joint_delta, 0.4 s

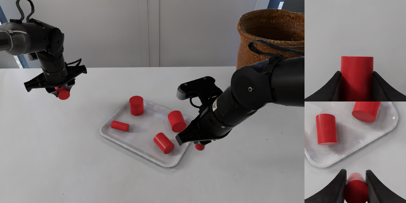R joints 32 92 -54 2 32 -2, 319 -119 100, 36 20 -91, 50 -87 1, 23. L joints -10 125 -100 16 54 -54, 506 281 89, 33 23 -92, 56 -83 0, 34. Camera -3 -26 472, 77 4 -64, 3 -100 -2

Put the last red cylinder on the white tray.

R490636339563542351477 L500500500500500500466
